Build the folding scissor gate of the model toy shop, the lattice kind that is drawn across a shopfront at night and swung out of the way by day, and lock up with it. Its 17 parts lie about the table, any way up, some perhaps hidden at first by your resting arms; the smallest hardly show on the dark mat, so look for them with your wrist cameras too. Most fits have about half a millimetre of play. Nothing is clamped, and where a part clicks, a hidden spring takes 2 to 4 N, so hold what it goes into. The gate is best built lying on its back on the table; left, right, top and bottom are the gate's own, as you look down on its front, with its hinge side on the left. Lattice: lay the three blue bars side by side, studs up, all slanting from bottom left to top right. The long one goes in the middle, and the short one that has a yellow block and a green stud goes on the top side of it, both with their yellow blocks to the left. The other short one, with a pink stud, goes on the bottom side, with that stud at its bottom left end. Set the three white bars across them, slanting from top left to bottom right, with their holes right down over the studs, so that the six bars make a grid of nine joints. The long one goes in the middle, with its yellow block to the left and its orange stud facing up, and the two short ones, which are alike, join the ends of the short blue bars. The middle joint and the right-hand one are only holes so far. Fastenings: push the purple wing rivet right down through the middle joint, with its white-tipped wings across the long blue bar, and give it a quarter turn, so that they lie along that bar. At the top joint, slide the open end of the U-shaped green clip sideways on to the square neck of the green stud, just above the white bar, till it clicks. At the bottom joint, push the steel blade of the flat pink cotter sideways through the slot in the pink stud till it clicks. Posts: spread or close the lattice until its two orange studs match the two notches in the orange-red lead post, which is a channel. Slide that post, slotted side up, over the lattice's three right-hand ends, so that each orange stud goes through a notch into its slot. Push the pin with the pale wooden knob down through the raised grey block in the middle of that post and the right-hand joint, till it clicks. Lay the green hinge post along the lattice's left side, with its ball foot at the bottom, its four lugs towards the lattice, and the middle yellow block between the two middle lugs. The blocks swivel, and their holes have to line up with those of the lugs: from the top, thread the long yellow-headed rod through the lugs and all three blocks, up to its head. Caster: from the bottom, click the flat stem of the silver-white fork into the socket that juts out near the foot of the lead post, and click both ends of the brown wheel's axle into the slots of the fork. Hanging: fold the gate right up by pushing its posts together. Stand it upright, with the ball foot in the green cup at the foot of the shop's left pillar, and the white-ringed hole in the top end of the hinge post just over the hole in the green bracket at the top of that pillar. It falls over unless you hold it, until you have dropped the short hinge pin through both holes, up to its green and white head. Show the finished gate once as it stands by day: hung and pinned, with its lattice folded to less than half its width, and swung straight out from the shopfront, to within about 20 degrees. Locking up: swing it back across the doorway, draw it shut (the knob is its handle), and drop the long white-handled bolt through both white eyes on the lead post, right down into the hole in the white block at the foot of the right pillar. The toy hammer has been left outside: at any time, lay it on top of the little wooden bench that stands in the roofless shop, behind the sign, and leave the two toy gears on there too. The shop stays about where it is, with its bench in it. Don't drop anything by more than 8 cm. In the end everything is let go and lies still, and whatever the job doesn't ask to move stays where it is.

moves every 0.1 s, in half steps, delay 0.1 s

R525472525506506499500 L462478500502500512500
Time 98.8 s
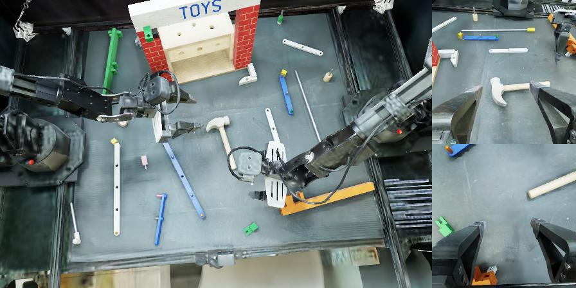C571 R522692288450587506509498600061 L496672325592538512516491402060

R547444552514512497500 L421454501505502522500
R562420567515516494500 L398430499506504529500
R565414568513514491500 L390426501507502530500
R568418570509512486500 L386430503506502533500
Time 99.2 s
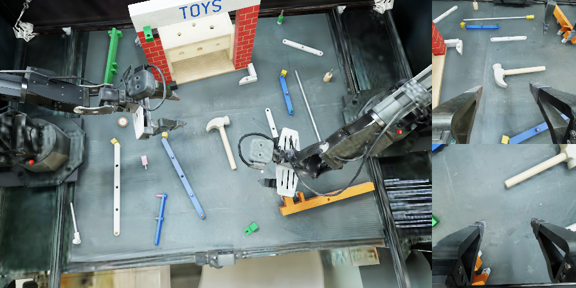C571 R532682299455588517516489598061 L480665324584553510515495401060

R568418570506510486500 L388426506506502533500
R568420575501508484500 L395420505501504533500
R567420576498506483500 L394418504500504534500
R558430569495502487500 L411428502497502533500
